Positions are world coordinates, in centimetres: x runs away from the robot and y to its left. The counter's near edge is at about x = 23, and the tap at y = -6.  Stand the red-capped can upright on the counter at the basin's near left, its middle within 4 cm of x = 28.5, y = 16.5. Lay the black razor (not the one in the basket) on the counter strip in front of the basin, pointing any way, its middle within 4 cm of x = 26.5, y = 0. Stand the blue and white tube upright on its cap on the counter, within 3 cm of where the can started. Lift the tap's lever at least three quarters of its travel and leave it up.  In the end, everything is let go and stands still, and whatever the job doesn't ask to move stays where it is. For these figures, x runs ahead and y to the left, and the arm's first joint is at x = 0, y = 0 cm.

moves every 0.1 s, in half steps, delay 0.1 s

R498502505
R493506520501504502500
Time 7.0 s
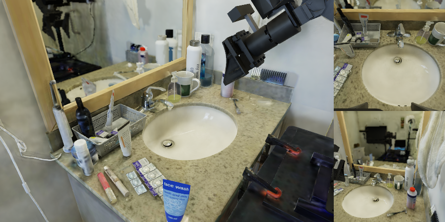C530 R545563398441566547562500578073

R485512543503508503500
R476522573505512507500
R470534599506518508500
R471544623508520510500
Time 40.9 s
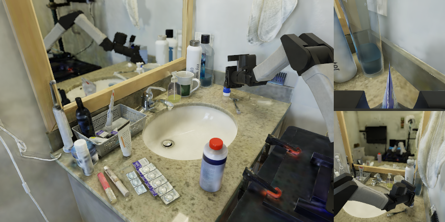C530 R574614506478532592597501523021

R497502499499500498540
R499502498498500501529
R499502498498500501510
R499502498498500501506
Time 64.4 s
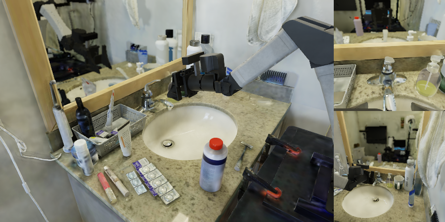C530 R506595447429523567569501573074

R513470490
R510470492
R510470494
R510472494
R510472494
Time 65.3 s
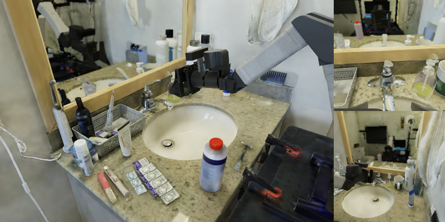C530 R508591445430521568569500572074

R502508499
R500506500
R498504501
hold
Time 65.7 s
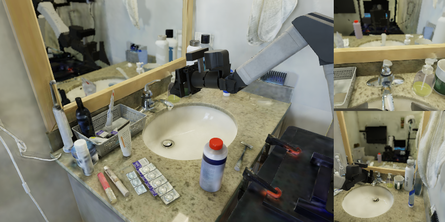C530 R509591445430521568570500571074

hold
hold
hold
hold
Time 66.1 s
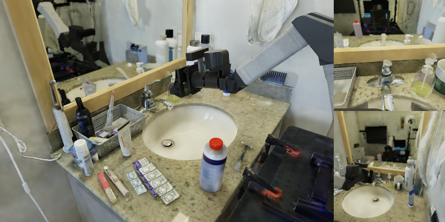C530 R509591445430521568570500571074

hold
hold
hold
hold
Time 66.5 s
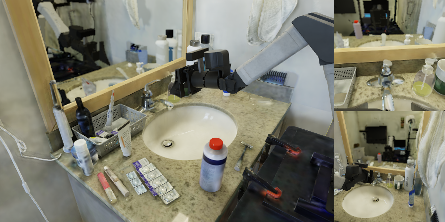C530 R509591445430521568570500571074

hold
hold
hold
hold
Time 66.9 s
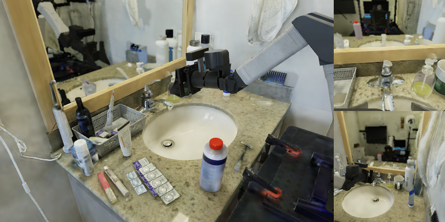C530 R509591445430521568570501571074

done
